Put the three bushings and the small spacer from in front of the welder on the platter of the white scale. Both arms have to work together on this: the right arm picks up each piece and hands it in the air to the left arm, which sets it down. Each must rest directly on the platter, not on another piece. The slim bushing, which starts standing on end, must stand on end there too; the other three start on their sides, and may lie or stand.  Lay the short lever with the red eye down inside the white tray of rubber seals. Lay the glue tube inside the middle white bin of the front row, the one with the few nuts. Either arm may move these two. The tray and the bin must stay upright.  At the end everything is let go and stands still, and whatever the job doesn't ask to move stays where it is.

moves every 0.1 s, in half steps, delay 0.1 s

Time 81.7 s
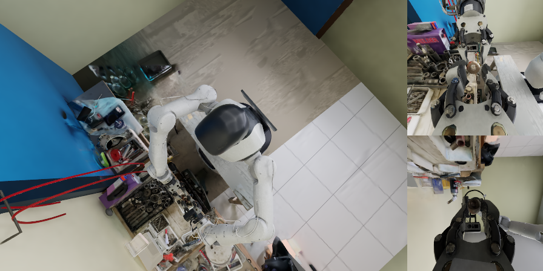C580 R471818213553552432578502562032e450735312 L469818209437521575577505564031e568756183

hold
hold
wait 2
R494494505 L515498481499498499490
R488490511 L530494462497496494490
R477486532503510497500 L538500446495490488490
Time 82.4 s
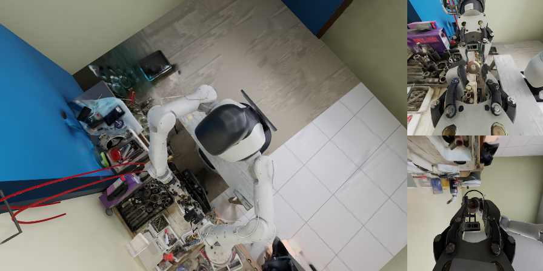C580 R471817213553551433578501563035e450734313 L471817207437522574577504564031e570756183

R467488550506520495500e505458538 L535506446492486483490
R462496559509530492500e507456546 L536508451494484481490
R465502559509536489500 L536506451494484481490
R465512562510534488500 L539506451494482481490e534466510
R462516562512532489500 L536504451494482481490e529464511
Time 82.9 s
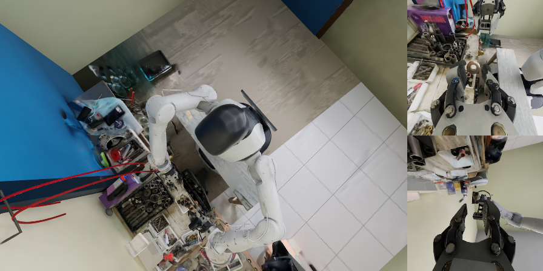C580 R465816225542551425589491544035e450727323 L480819193432536564568497574031e580751183

R455522558512532489500 L538508449492482480490
R455524555512532489500 L537508452494482481490
R452528555512530489500 L537506452494482481490
R454528553510528491500 L537506452494480481490
R451530550510530491500 L537506452494480484490
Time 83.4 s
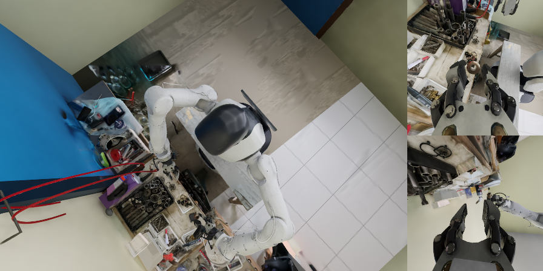C580 R455822239526555421596478517035e448724332 L489822180430552549553492584031e587744186

R451530550510528491500e483508540 L539508451494480484490
R451532550510528491500e483510540 L538508449494480484490
R451532547509530492500 L536508451494480484490
R451534547509528492500 L536508451494478484490
R450534546507530490500 L536508451492478486490
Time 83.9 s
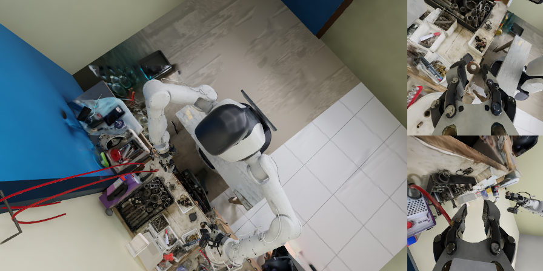C580 R444829250511560421595470490035e445726340 L499824166431565532535490593031e592738189

R444536543509532489500 L537508452492478486490
R447538540509532489500 L537508452495478486490
R442540534507534490500 L537508452493478487490
R443540530507536490500 L539510451492478486490
R441540519509538492500 L540510452493478487490
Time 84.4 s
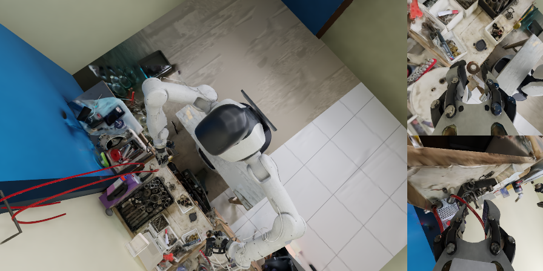C580 R430838259495565424584462462035e442730343 L508826153435574514514493599031e593732192

R440542509509538492500 L539508451493478487490
R448538494505532493500e479536495 L536510456495478488490
R458532490503528494500e482534495 L530506462493482490490e510496505
R466524490502524496500 L525506471495486491490e514502503
R479514495501512499500 L512502486499492499490
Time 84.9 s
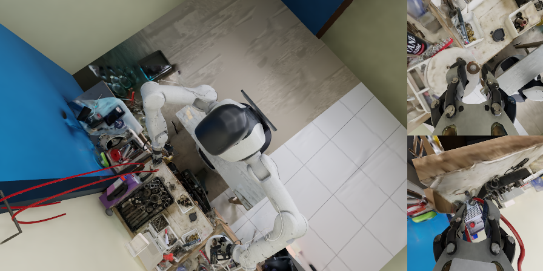C580 R417847259477570432566460437035e438736342 L517827141442581498495499600031e594729194

R482512495501508499500 L512504489499494499490
R480514493501508499500 L513506485497492497490
R483514494500508500500 L513506485497492497490
R486514497500506500500 L512504489500494497490
R486512497501506499500 L512504492500496497490
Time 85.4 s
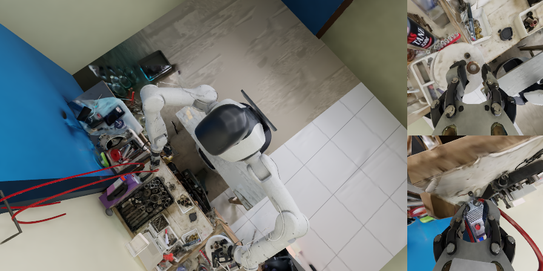C580 R413850257473570434561459432035e436740339 L520828138443582492488501599031e595729195

R486510497503506500500 L510504491497496497490
R489508497501506501500 L510504491497494497490
R487510498 L509504492
R490508498 L507504496
R494502500 L506504497
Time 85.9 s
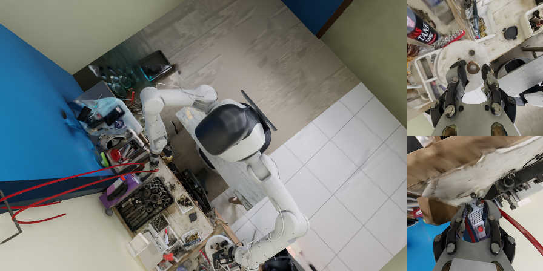C580 R411853256470570435558460429035e436742338 L521828135445583489485503599031e594728195

L504504502
L504504502
L503504503
L503504503
L503502503
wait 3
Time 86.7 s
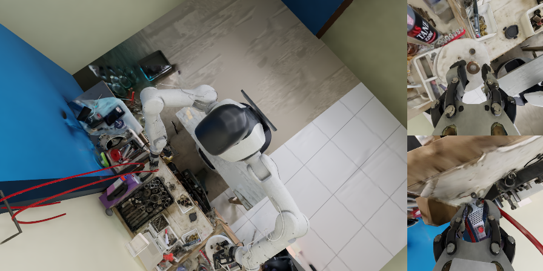C580 R411853256470570435558460429035e436742337 L522828135445583489485503599031e595728195

hold
R499502501500502500483
R499502501500502500483
R500500500500500500489
hold
hold
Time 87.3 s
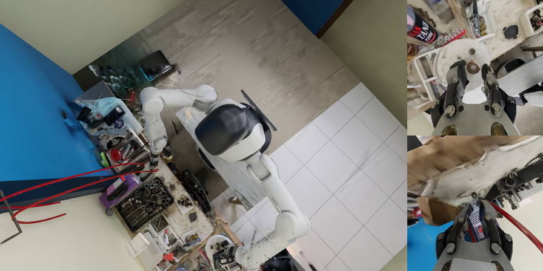C580 R410853256470570436558460429019e436742337 L522828135445583489485503599031e595729195

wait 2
R497510494 L500510500501498499490
R493516490501500499500 L499516501
R496518487 L497516500
R499510490 L499508499
R500510492 L499506499
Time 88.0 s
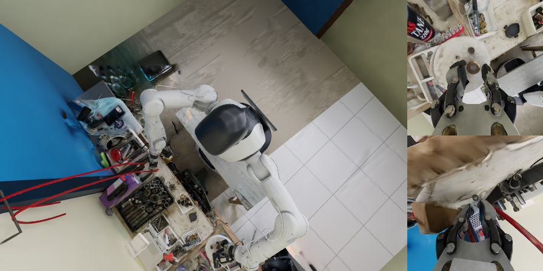C580 R409855255470571436558460429019e435744336 L522831136446583490484502599031e594729194

R500512492 L497508497
R502516493 L497510497
R500516494 L497510497
R497516494 L497510497
R497512497 L497506497
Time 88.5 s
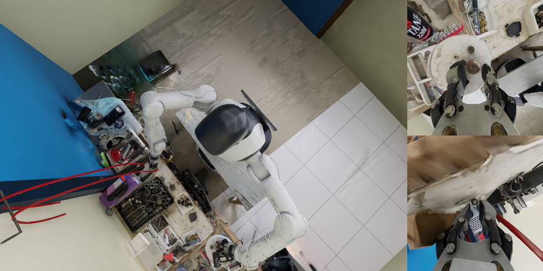C580 R409857252470571436558460429018e435747334 L522833136446583490484502599031e594731193

R500506500 L499500496
R501504501
R500504503
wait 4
R501504501
R501506501
R500506503
R500504503
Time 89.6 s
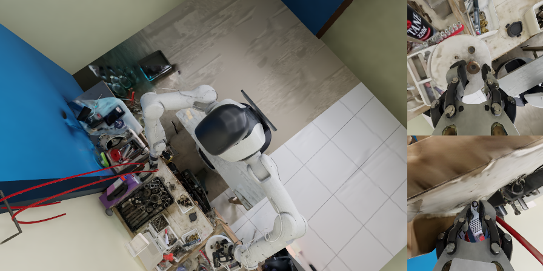C580 R408859252470571436558460429017e434748333 L522834135446583489484502599031e594731193

R500504503
R500504503
R500504503
R500504503
R500504503
R500504503
R500504503
R500504503
R500504503
R500504503
R500504503
R500504503501502499483 L500500500500498500514
R500504503501502499483 L500500500500498500509
R503502503500500500487 L500500503500500500506
R503502503500500500487
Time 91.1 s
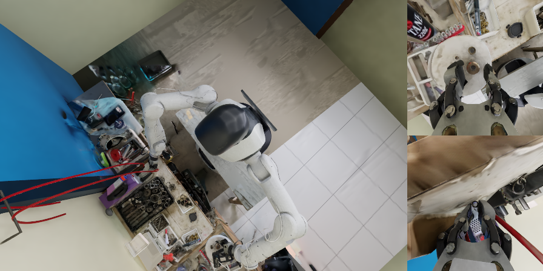C580 R408859252470571436557459428014e434748333 L522834135445583489483503599040e594731193

R501502501500500500487
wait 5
R505488512 L506482500
R509474522 L513462502
R520460528497496508490 L499456520503510503500
R529454528492492518490 L484460539507518507500
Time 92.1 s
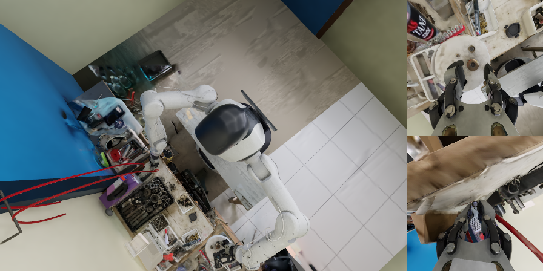C580 R411856255470571436558460429014e435746335 L523829136445583490485502599040e595729195

R547462522488488522490 L471476548508522509500
R557468515486486526490 L464488549507524510500
R565470503490480525490 L458494555508524512500
R566468489492474524490e505494490 L458496555509524513500
R557462470493470522490e508490488 L458496555509524513500e515534486
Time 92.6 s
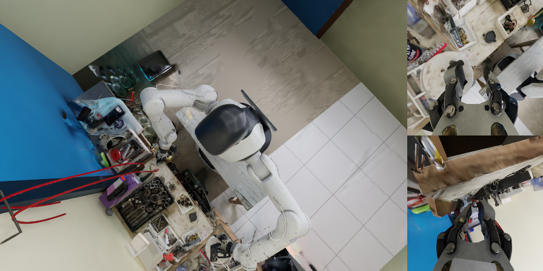C580 R424849260466558426574469441014e436741336 L514825149438578507505496600040e597730195

R551464461495470518490 L461496552508524514500e513536485
R546460450495470518490 L461492552508524514500
R543460447496468517490 L461494552508522514500
R541460441495468515490 L461494552508522514500
R537458439495470515490 L462496554508522514500
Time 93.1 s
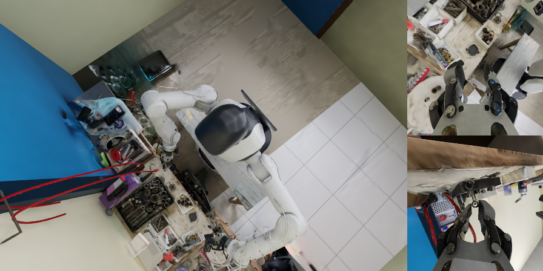C580 R436842251478552418591481464014e440737331 L504823163432569526527491596040e597737191

R538460438497468514490 L461496552506522516500
R538460438497468511490 L461496552508522517500
R537460439495468510490 L462496554509520516500
R538458441494468511490 L462496554508520514500
R538458441494468511490 L462496554506522516500
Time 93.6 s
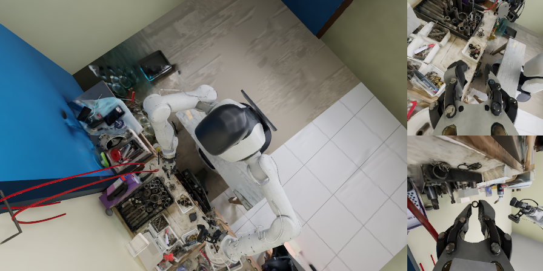C580 R446835238496550414599491491014e445733324 L493821177430556543547491588040e593743188

R542460442494468508490 L462496554508520517500
R543460444494466505490e509496489 L464498552508520517500
R545460445493466504490e506500489 L462498551508520517500
R543458447490468501490 L462498551508518517500
R549460450490466501490 L462500551506518519500
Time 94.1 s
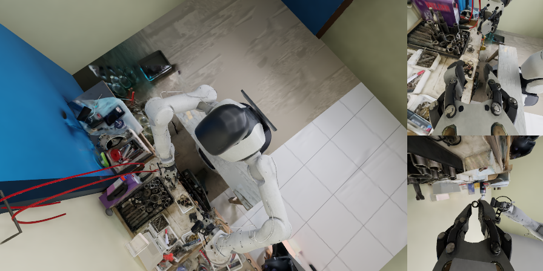C580 R456827225519547414598496520014e448731320 L483819191431541559564495577040e584748184

R528474469493480501490 L479502530505510512500
R527476473493484498490 L480500526505508509500
R535474473493478495490 L478498529505510512500
R534470469492478497490 L476498533504510513500
R519480480493488498490 L488502516501506507500e470496500
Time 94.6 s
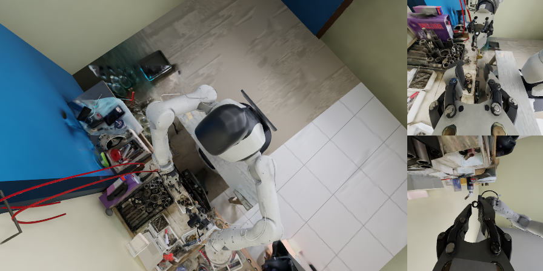C580 R464821218536542417592497539014e449733316 L476818200433530568572500570040e576752183

R518484484493490498490 L490500512503506506500e469494501
R522484485494488497490 L490502512501506504500
R522480485494490497490 L488502514501504504500
R518482487494492497490 L490500512501502504500
R516484488494492497490 L491500511501504504500
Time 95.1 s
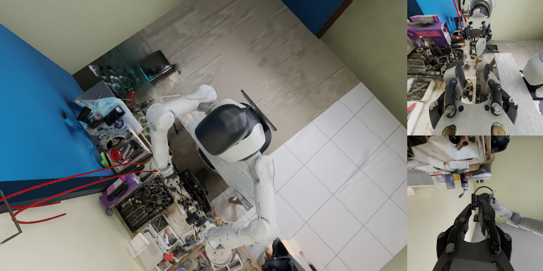C580 R467819215543539419589497546014e449735314 L473818204435525572575503566040e570752183

R516486488494492497490e514498482 L493500510503504506500e477498502
R517484489496492498490e516496479 L493500510e476494503
R513488491497492500490 L494502508501502501500
R509486492496494498490 L495498507
R507490496
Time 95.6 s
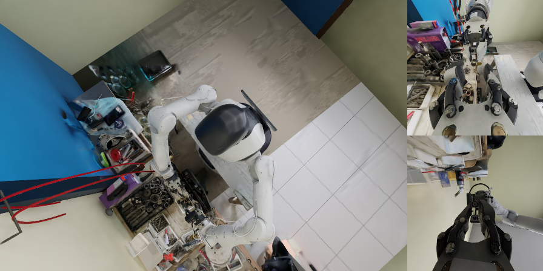C580 R470817213548536420586497551014e450736312 L471817207436522574576504564040e566752184

R509492498
R506492497
R506492497
R506490497e509494495
R506492497e509494495
R500498500
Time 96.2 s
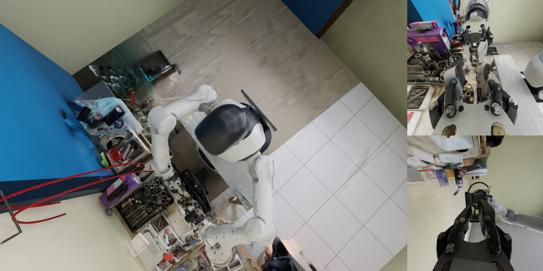C580 R471816213550534420585497552014e451736311 L471817207436521574576504564040e566752184

hold
hold
L496502504499500501485
L494502508499500501485
L494502514500502500491
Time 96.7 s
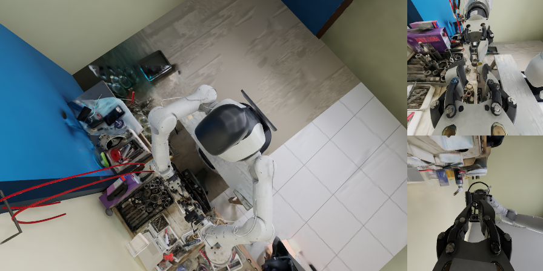C580 R471816213550535420585497552014e451736311 L470818207436522574576505564030e566752184

L492502515
L494502511
L498500507
Le491492502
Le491492502
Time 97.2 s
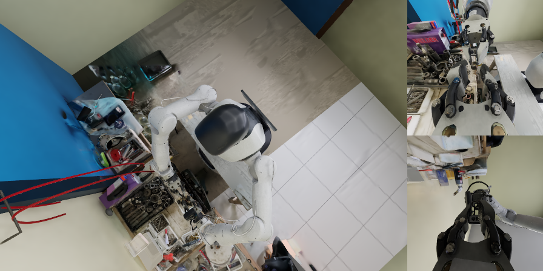C580 R471816213550535420585497552014e451736311 L469818210437522574577505564025e564752184

hold
hold
hold
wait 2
L500500500501500499475
L500500500501500499475
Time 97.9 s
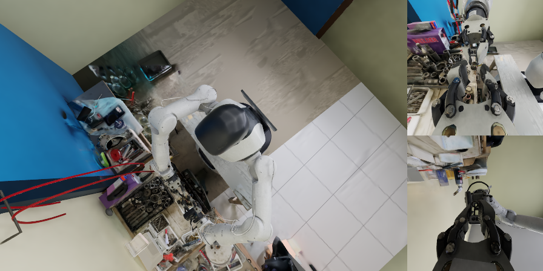C580 R471816213550534420585497552014e451736311 L469818210437522574577505564020e563752184

L500500500500500500487
L500500500500500500487
L500500500500500500487
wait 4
R499500499500500500514
R499500499500500500509
R500500500500500500506
hold
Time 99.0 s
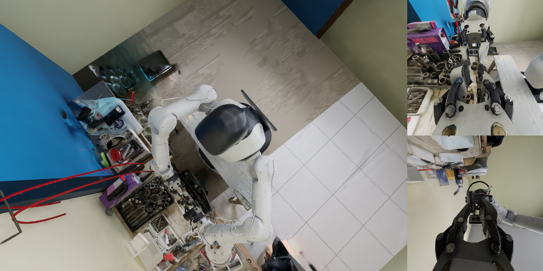C580 R471816212550534420585497552023e451736311 L469818210437522574577505564014e564751184

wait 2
R497498506 L517496477497498497490
R494496511 L533492453493496495490
R491494514 L537492436486488491490
R492492512 L535492435481484485490
R494492514e511484500 L535490438479482484490
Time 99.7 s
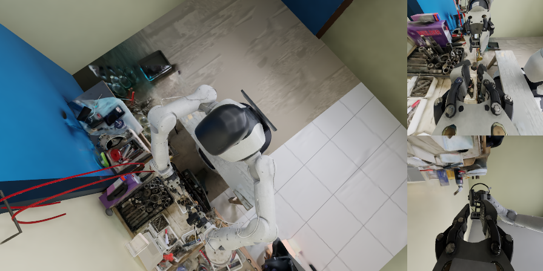C580 R470816214550535420585497552023e451735312 L475818201435531569574505567014e570748184

R495492515e514484498 L534488436481480485490
R496496517 L535490438482478484490
R499496517 L535492438484478482490
R499496517 L535494438487476482490
R501496516 L535496438488474481490
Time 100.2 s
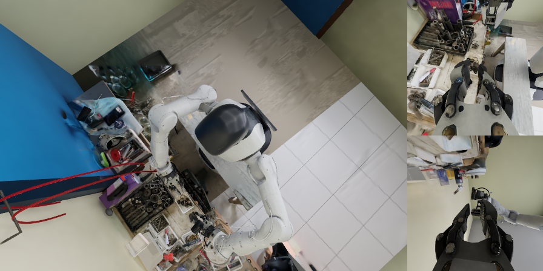C580 R469815218550535421585497552023e452732313 L484817184430552550561506579014e583738188

R501496516e513484499 L535498438489474483490e517458522
R501494516e516484496 L534498436489474483490e508456523
R502498517 L538502435490472480490
R502496517 L537502436491472478490
R502496517 L538502438492472480490
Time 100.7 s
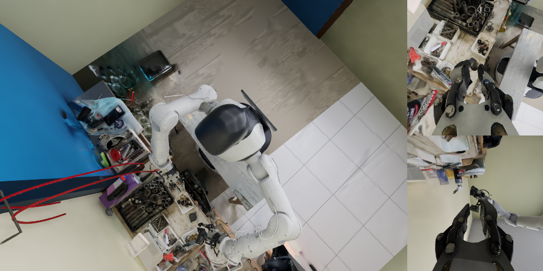C580 R469814222550535421585497552023e454729313 L494817167431567527540504592014e587729193

R501496516 L537504436492472480490
R502496517e516486496 L538506438492472480490
R501496516e519486494 L538508435492472480490
R502498517 L540510437495474480490e490490507
R504496516 L540512437498476480490e490498501
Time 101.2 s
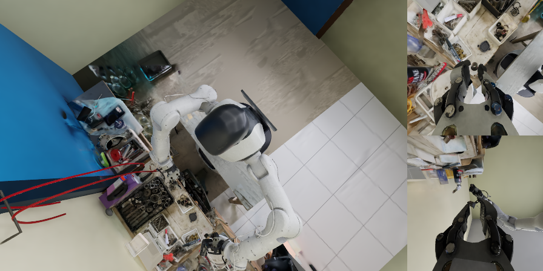C580 R470813226550534420585497552023e456727314 L504819151440580507516504599014e583721197

R504496516 L537514436499476482490
R502496517 L539518439498478480490
R502496517e516488496 L541522441498480477490
R501496516e519488494 L541524441501482477490
R501500510 L526516466501490486490e498518486
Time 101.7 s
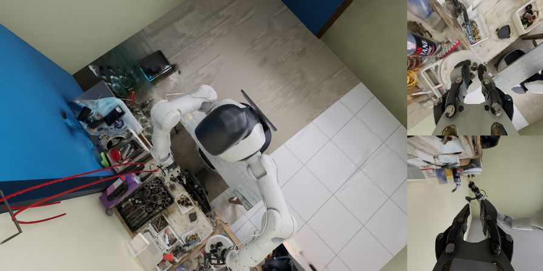C580 R471812230550534420585497552023e457725315 L514823136455589495497503600014e577721197

R501498510 L524516470500492489490e505522485
R502496511 L517514468502492490490
R501496510e516492494 L520516465502492487490
R500498506e516494488 L512510481500496492490
R501500504 L509508483502498493490e503518489
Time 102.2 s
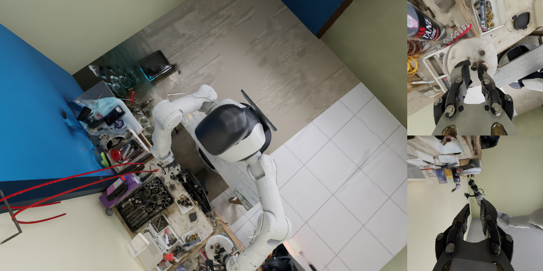C580 R471812233550534420585497552023e459723314 L521827128466594493489503599014e574726194

R501498504 L511510485502498493490e506522486
R501498504 L509510483503496494490
R501498504 L508508488503496494490
R501498504e512496492 L508506488
R498498504e513496491 L506506489502498496490e507516490
